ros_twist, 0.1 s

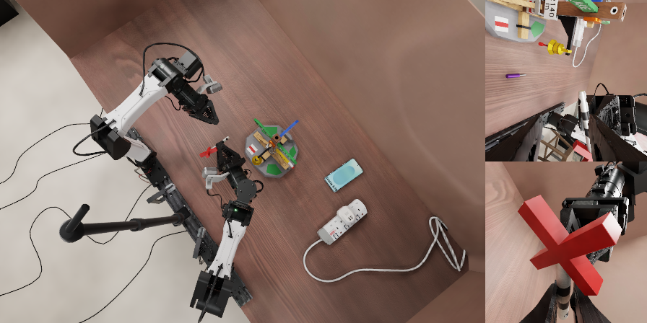R 247 84 286, 13 99 -6, 39 1 92, 9. L 276 165 289, 20 -82 -53, 20 -49 85, 37. Camera 181 -132 1406, 8 12 -99, 81 -58 0

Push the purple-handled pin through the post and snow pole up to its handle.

right_twist: {linear: {x: 0.065, y: -0.005, z: 0.037}, angular: {x: 0.09, y: 0.62, z: -0.33}}
right_gripper: {position: 0.000}
left_twist: {linear: {x: 0.003, y: -0.044, z: -0.079}, angular: {x: 0.09, y: -0.52, z: -0.39}}
left_gripper: {position: 0.038}
